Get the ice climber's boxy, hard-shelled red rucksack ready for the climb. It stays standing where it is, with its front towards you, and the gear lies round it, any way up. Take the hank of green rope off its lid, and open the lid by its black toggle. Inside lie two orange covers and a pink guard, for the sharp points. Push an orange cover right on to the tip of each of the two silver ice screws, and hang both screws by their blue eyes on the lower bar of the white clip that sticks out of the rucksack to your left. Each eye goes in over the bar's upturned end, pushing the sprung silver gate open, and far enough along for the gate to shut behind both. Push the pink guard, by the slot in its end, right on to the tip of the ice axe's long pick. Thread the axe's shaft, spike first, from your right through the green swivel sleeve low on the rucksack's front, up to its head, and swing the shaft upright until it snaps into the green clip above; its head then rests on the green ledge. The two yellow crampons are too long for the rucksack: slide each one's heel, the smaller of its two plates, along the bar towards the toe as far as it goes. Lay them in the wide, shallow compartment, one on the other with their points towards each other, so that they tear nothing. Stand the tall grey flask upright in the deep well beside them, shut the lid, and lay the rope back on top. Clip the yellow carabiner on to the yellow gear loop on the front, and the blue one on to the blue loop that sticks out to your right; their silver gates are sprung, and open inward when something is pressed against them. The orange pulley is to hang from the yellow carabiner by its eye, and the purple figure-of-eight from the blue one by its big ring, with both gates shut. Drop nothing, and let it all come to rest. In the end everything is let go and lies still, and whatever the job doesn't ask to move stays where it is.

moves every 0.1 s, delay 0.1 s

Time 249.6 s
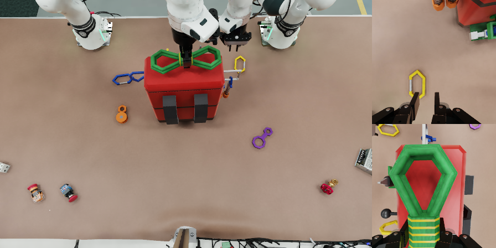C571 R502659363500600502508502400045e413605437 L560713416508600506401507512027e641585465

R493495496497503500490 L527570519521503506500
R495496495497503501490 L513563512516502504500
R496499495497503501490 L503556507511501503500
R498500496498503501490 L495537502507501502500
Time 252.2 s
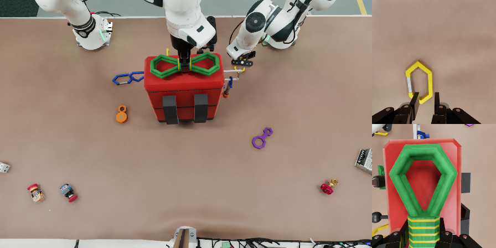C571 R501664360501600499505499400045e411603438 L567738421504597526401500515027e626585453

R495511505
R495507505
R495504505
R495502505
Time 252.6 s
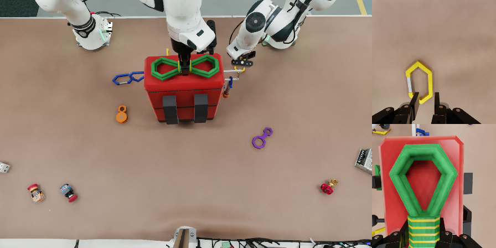C571 R501667360501600499505499400045e410603438 L567738421504597526401500515027e626585453

R496501504
R496501504500500500525
R497502504500500500525
R497501502500500500525
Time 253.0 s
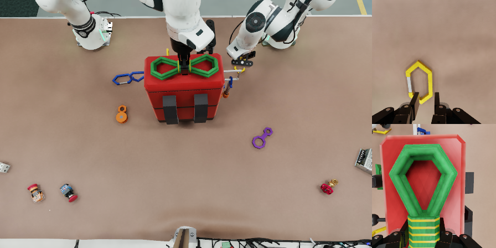C571 R501667361501600499505499400048e410602439 L567738421504597526401500515027e626585453

R498501501500500500518
R499501500500501500505
R500502499
R500502498
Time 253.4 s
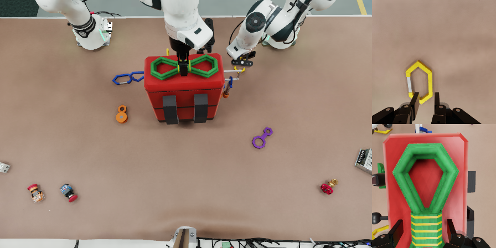C571 R500667362501600499505499400069e409601439 L567738421504597526401500515027e626585453

R501502498
R501501498
hold
hold
hold
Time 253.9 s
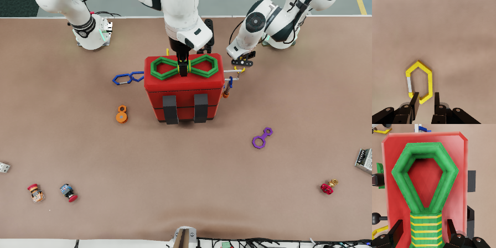C571 R500667362501600499504499400069e409601439 L567738421504597526401500515027e626585453

R501492499
R501483499
R501474499
R500469500
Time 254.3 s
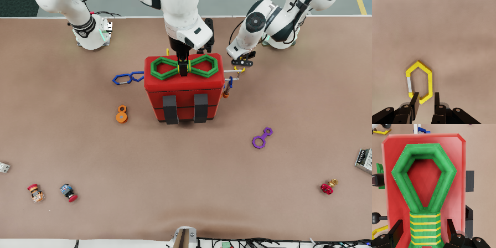C571 R500664361502600499504498400069e409601439 L567738421504597526401500515027e626585453

R492464498501500501514
R484462495501500501514
R462464488502504501513
R442467482503508501500
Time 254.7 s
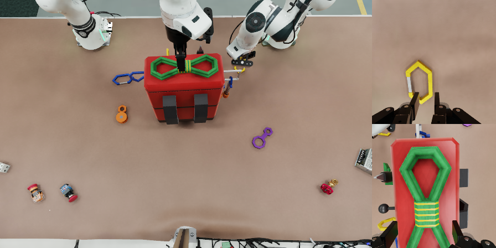C571 R497654360501600498502498400083e407600439 L567738421504597526401500515027e626585453

R425477478506521501500
R416487479509531501500
R413503483511538502500
R415516487512540502500
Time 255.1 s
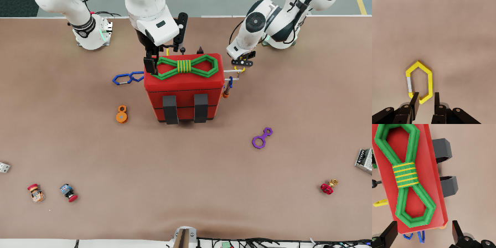C571 R473648350498600502475501403083e399597439 L567738421504597526401500515027e627585454

R421531492512540502500
R427542495512539501500
R436553497512537501500
R443560497511535501500
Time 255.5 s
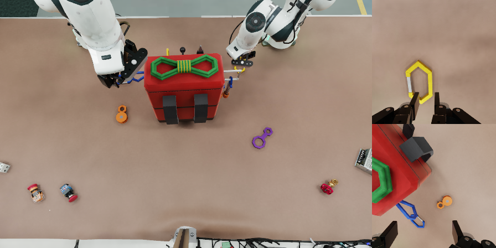C571 R447659345495599512437506422083e392594438 L567738421504597526401500515027e627585454

R452567499509532501500
R459572499508530502500
R467577501508528502500
R473580501508527502500
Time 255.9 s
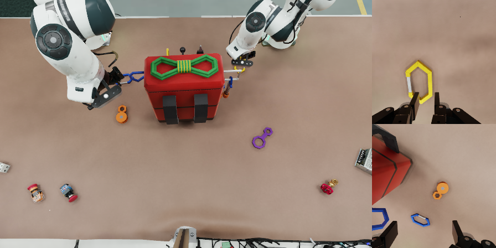C571 R430681343495598521415507447083e389594436 L567738421504597526401500515027e627585454

R480584499507525503500e508512477
R484587498506523504500e513517472
R491590498506522503500
R495591499506521503500
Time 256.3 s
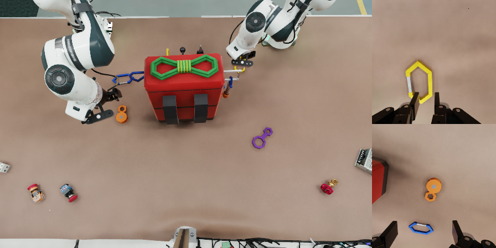C571 R421706343495596527405504469083e392598431 L567738421504597526401500515027e627585454

R499587500506519503500
R502583500505517503500
R506569500504514502500
R507557499504512501500
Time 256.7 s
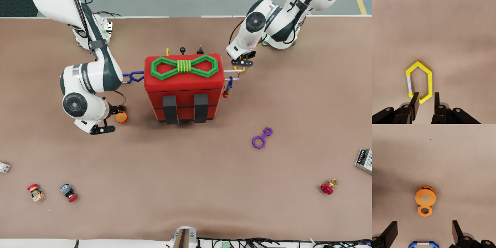C571 R419729343494595531401499485083e398604423 L567738421504597526401500515027e627585454

R509534499503508499500
R509516497502505497500
R511503496501503496500
R511498496501503495500
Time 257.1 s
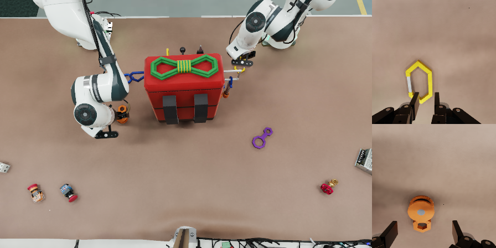C571 R418741344493594533401496491083e402610419 L567738421504597526401500515027e627585454

R511498497501503495500
R510499498501503495500
R508499499501502496500
R505499500
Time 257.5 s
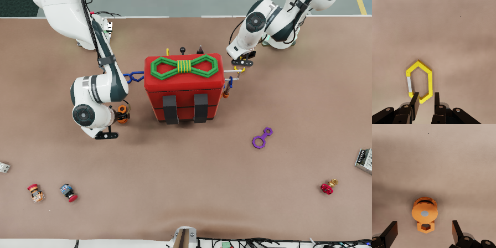C571 R420741343496594533400499493083e402610418 L567738421504597526401500515027e627585454

R503499501
R502500501
R501500502
hold
